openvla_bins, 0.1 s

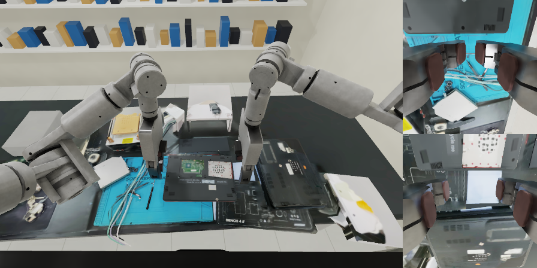R 167 146 797, 5 63 77, 4 -77 63, 97. L -177 163 786, -5 76 64, -4 64 -77, 27. Base. Camera 786, 0 -64 -77

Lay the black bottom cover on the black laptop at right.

128 132 128 127 128 128 243 128 131 129 128 128 128 72 128 128 128
